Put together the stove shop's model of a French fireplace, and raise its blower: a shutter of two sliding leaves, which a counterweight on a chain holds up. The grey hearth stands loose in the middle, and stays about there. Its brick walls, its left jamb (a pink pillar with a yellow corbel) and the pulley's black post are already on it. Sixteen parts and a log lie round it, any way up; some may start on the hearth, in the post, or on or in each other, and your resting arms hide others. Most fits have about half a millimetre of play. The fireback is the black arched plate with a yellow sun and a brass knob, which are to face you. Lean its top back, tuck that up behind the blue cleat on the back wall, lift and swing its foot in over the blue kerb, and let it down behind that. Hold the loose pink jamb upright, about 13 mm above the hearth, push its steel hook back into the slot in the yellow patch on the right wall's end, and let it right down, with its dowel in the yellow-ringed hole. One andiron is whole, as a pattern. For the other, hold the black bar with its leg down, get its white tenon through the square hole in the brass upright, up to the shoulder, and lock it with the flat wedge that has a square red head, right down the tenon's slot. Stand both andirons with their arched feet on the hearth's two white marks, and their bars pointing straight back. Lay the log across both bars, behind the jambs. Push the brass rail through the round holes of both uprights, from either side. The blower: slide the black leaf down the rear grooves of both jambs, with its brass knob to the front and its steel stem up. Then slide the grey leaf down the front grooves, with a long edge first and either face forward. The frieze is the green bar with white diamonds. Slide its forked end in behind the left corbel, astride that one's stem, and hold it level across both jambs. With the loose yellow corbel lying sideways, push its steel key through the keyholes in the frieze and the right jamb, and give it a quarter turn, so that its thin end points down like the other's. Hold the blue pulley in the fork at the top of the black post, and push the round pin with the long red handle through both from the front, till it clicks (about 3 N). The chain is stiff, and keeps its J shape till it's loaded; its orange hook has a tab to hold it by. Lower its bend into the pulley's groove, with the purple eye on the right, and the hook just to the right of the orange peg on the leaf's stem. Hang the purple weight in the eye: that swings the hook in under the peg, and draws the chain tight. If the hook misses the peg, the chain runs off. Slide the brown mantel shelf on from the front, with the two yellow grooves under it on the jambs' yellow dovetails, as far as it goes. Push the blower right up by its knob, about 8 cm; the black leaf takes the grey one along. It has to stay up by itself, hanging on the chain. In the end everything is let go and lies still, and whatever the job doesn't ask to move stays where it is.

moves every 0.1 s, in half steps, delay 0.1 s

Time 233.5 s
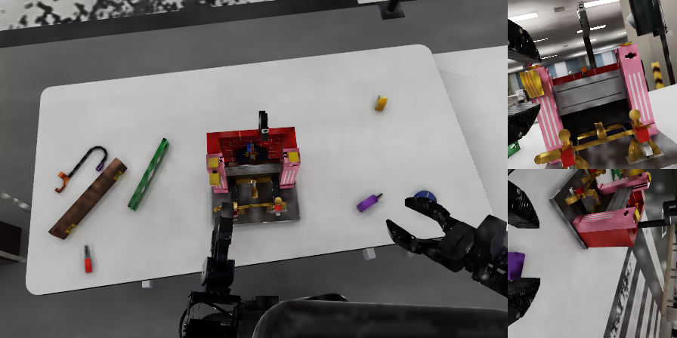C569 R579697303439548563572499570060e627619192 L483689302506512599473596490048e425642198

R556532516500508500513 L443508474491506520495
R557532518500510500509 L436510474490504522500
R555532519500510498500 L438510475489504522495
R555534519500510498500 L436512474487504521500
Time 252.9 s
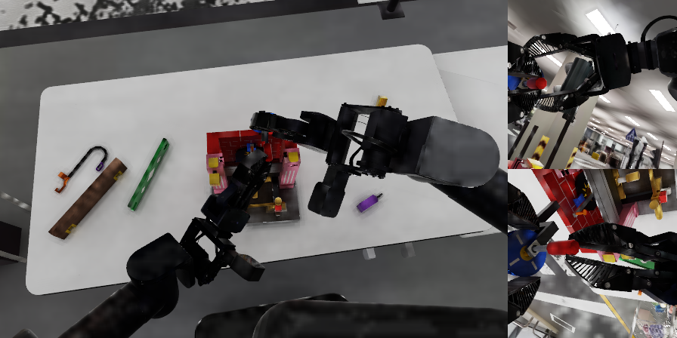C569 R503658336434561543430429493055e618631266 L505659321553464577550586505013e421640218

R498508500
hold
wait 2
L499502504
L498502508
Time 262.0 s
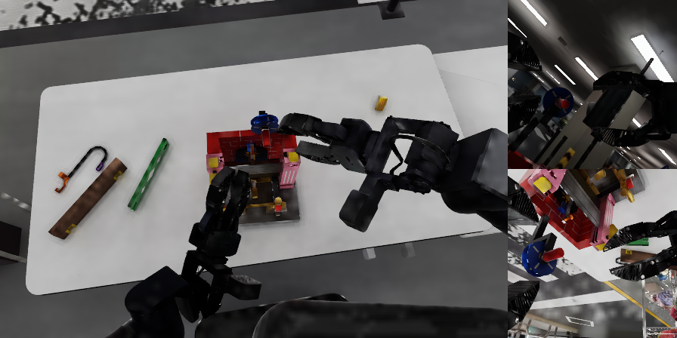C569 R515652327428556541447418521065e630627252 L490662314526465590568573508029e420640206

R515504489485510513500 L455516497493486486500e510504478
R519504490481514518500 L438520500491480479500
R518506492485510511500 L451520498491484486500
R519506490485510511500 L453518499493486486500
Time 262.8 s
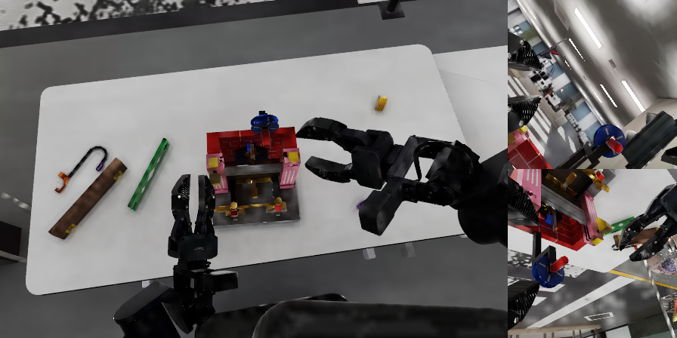C569 R522654323424551540470417547065e634627240 L468670314498475597581557517029e422640199

R517508490485512513500 L447518499494484484500
R516508492485512513500 L449520500493484486500
R517506488481512518500 L440524502490482481500
R519506490484512515500 L446520503492484484500
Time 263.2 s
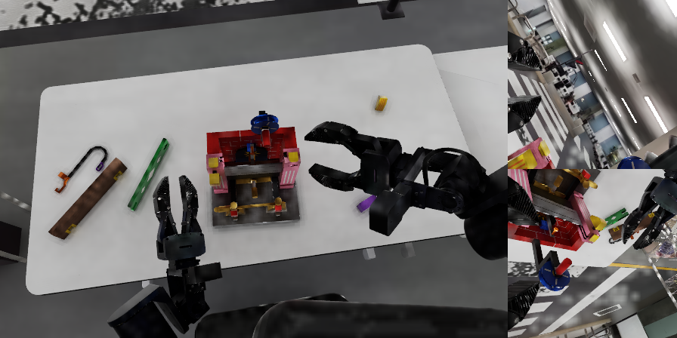C569 R525655321422547541484421559065e635627233 L456674314483482597585547524029e422640197

R519510490485512513500 L446520503492484484500e510504486
R519508490482514516500 L437524505490482481500e510504484
R516508492483512512500 L446520503493484486500
R518508492483512512500 L447518506494484484500
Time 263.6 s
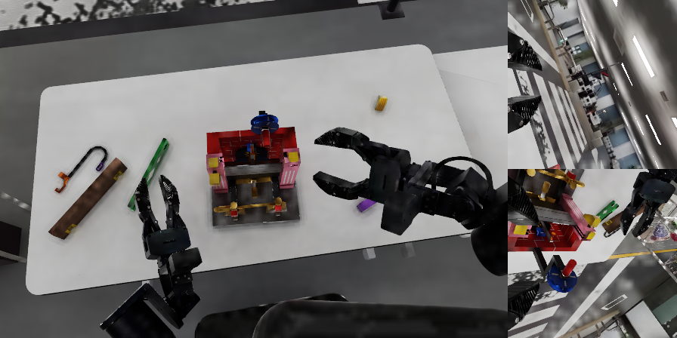C569 R528657318421543542498428569065e634627226 L444679315470491595587538531029e423641195

R519506488482512516500 L438524508490482481500
R519508490484512515500 L447518508492486484500
R519510490484512515500 L448516510494484484500
R519510488482514516500 L438522510492482482500
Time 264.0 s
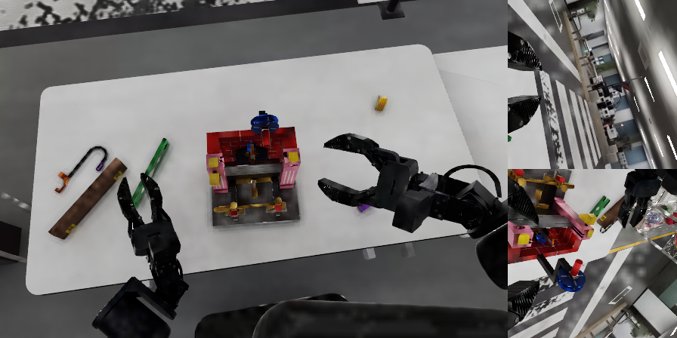C569 R531658316420540544511437577065e633627219 L433683317459502591587530539029e423641195

R516510492485512513500 L448518510493484486500
R516510492485512513500 L445514514491484486500
R521510491482514516500 L439520516490482481500
R519514490485512513500 L447510516496486485500
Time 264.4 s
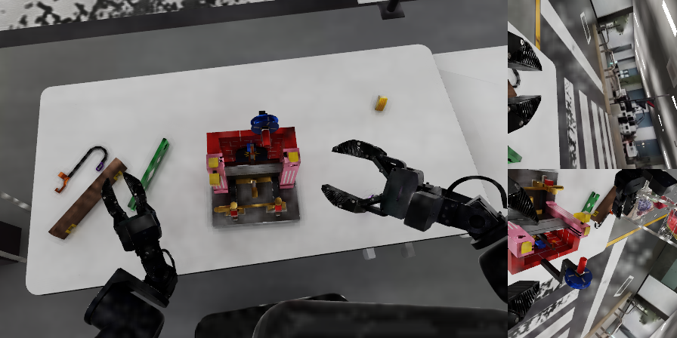C569 R534659314419536546524449582065e631628212 L421689319449514585585522548029e423641196

R519514490485512513500 L446514518494484484500e510508509
R519512488481514518500 L440524518490480481500e511510513
R518512492484512515500 L447514516493484486500
R518514492485512513500 L447514516493484486500
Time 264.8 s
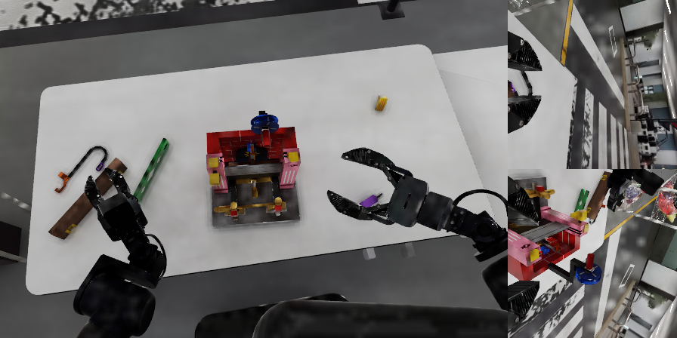C569 R537662312420533549536462585065e628627205 L410693322442526577581514557029e424642199

R521516489482514516500 L442524517490482481500
R519516490483512512500 L450516519493484486500
R519518490483512512500 L448516518493484486500
R519516490482512516500 L442530517491482479500
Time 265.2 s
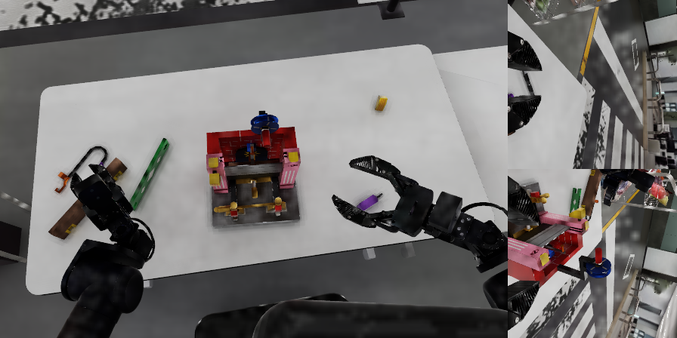C569 R541664310421531552547477585065e625627200 L400698325437538568576509565029e424643204

R517518490485510513500 L449518516495484486500
R519518490484512515500 L451520517493484486500
R521518489481514518500 L449538515489480479500
R517518490485512513500 L453522515493484486500e513506540
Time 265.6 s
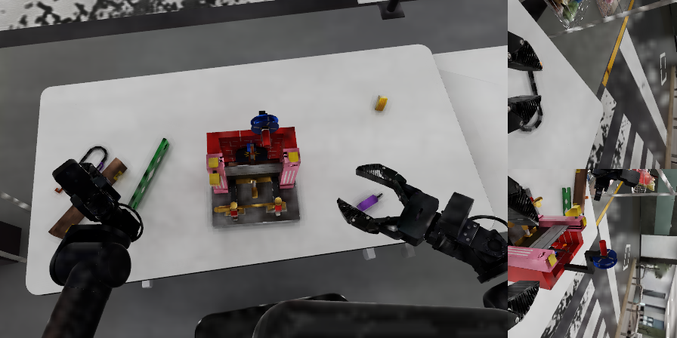C569 R544667308422529555556493583065e622627195 L390704328436551557568504573029e425644211

R509510496493506504500 L457526514495484486500
R504504499 L458538511492482484500
L456530510491484486500
L475514508496492491500
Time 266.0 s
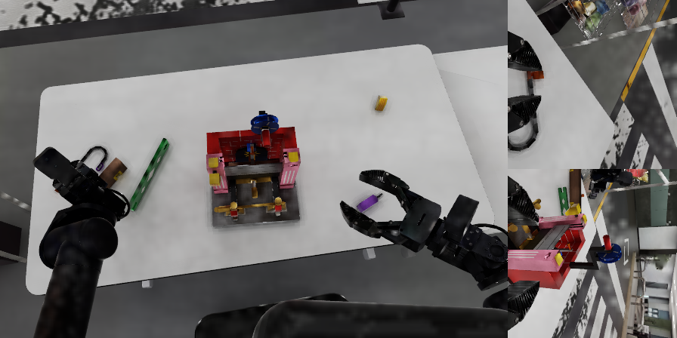C569 R546669307423528557559499581065e620626193 L381711330436561547560502580029e428644219

L480512506498492493500
L483518504496492491500
L482516506496492491500
L482512506497494495500
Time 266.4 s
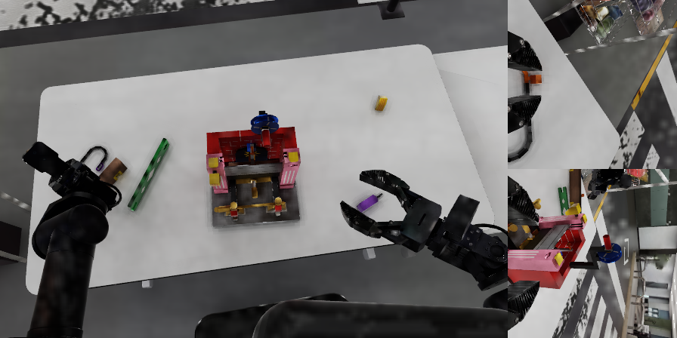C569 R546669307423528557559499581065e620626193 L377714331437566541555500584029e428643225

L488512505497494495500
L489512503497494495500
L491508504499496496500
L491510504499496496500
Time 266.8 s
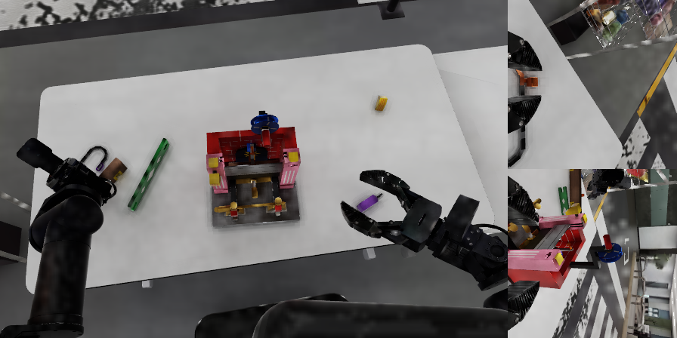C569 R546669307423529557559500581065e620626193 L374716332438569537552500586029e428642230

L491510502497496495500
L496504501
hold
hold
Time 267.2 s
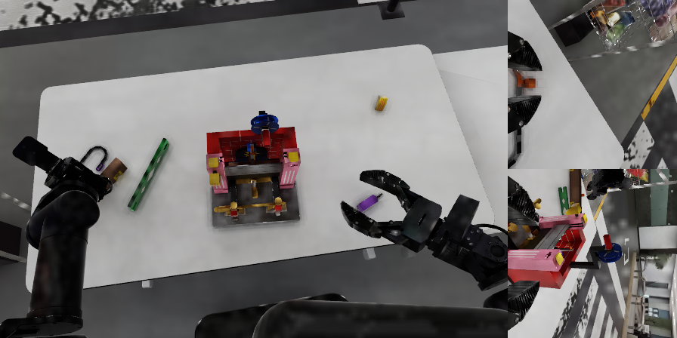C569 R546669307423529557559500581065e620626193 L372718333439571535550500587029e428641233

hold
L495518503
L490532506
L491534504
L493520502
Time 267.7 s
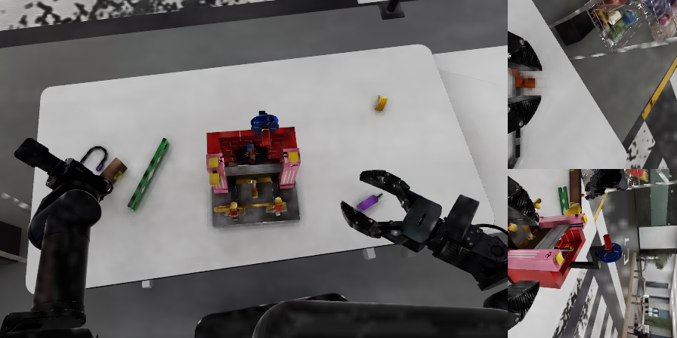C569 R546669307423529557559500581065e620626193 L371722333439571536550500587029e429641235

L493514502
L495514505
L497516503
L497514503
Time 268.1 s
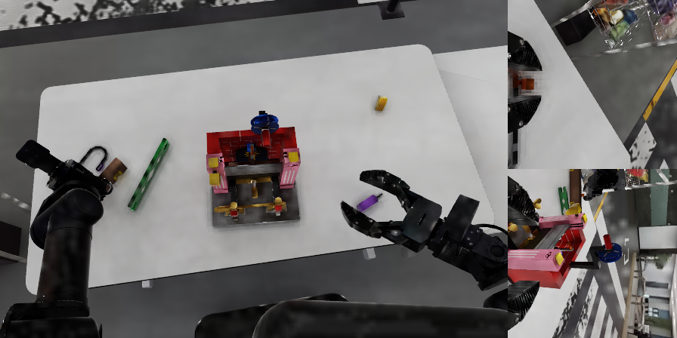C569 R546669307423529557559500581065e620626193 L370725334439571535550500587029e431640239

L498508501
L497508503
L497510505
L497512503
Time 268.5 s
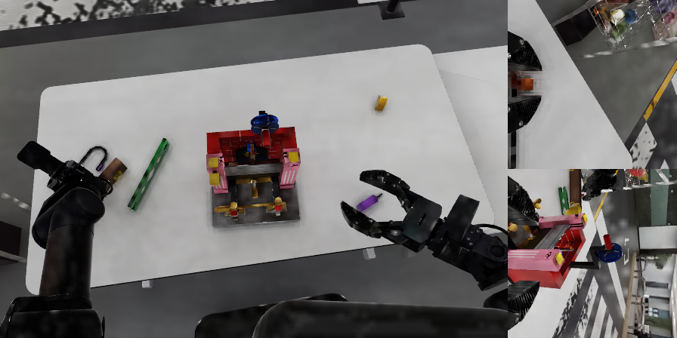C569 R546669307423529557559500581065e620626193 L369727334439571535550500587029e432639241

L498506501500500500470
L500502502500500500470
L501500502500500500480
L501500502500500500487
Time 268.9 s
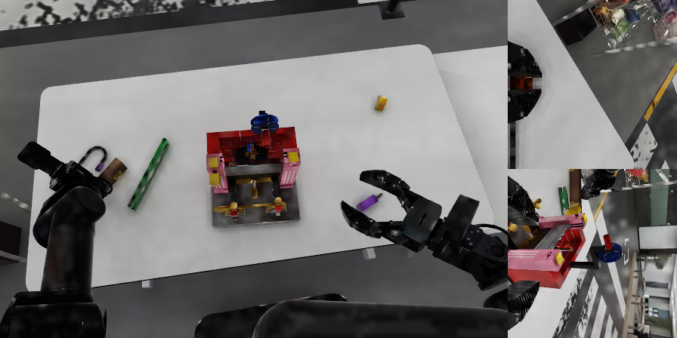C569 R546669307423529557559500581065e620626193 L368728335439571535550500587013e432638243

L501500502500500500487
L502500500500500500487
hold
hold
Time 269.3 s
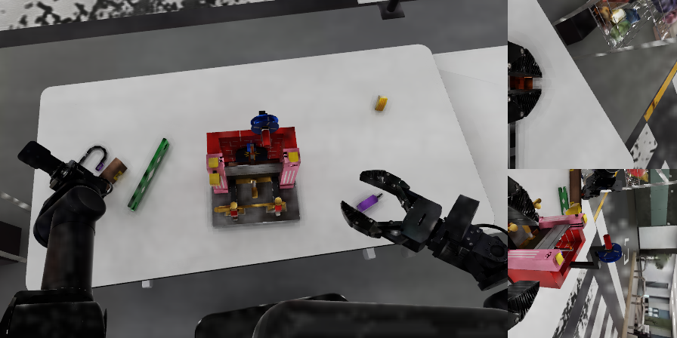C569 R546669307423529557559500581065e620626193 L368728335439571535550500587013e432638243

hold
hold
L500482498
L500464498
L501438488502496500490
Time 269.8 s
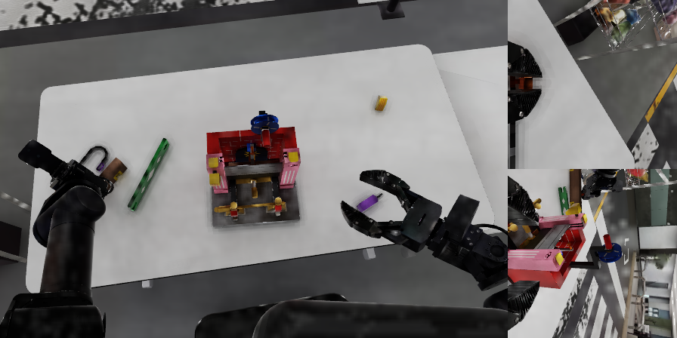C569 R546669307423529557559500581065e620626193 L369726334439571534550500587013e431639241

L510424476502492499490
L525426455501486494490
L535432439502480492490
L536454437501486494490
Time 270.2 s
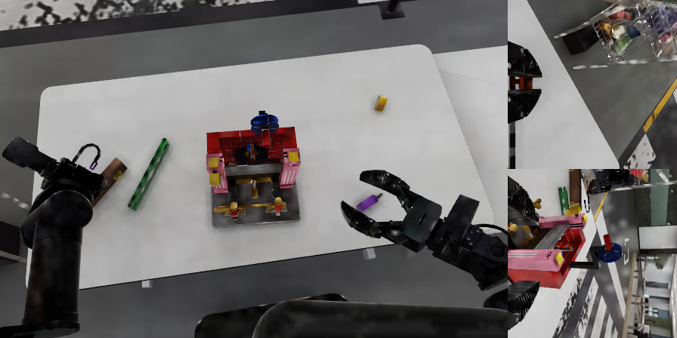C569 R546669307423529557559500581065e620626193 L373713327438573528541499591013e428642228

L533474440501492496490
L529482441500494498490
L531492442
L531500438
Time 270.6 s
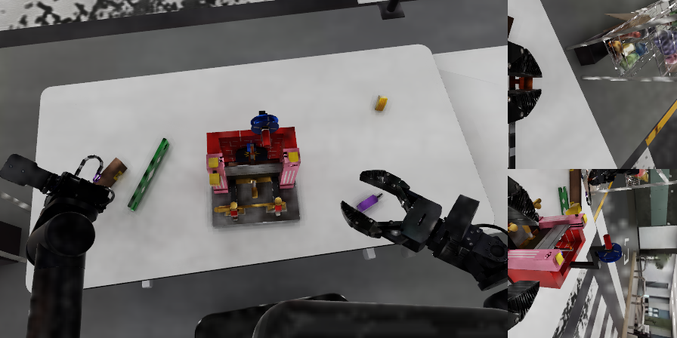C569 R546669307423529557559500581065e620626193 L380707314438575524535498594013e429645215

L531506438500502498490e521510431
L529510439e524508434
L531516440502502500490
L531520440501504502490
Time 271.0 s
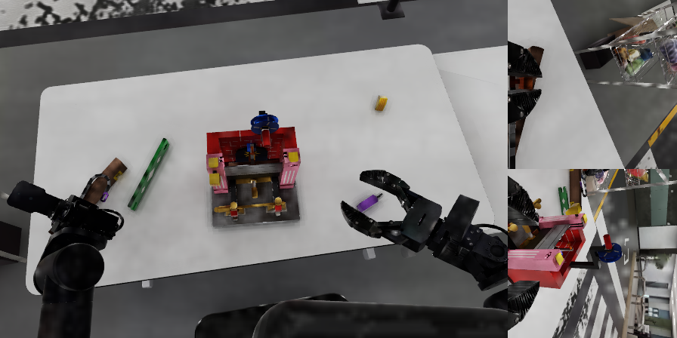C569 R546669307423529557559500581065e620626193 L386709302439575525536498593014e432647202

L533526440499504504490
L534530442499504504490
L536532445499504504490
L531532448499504504490
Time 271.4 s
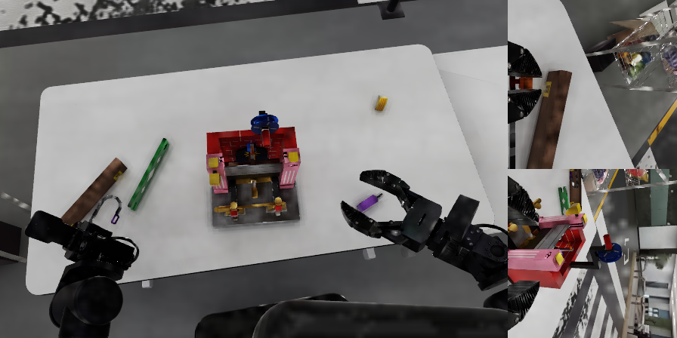C569 R546669307423529557559500581065e620626193 L392714290437573527538499592014e436646190

L529532458
L523528464500502502490
L517520473
L511514482
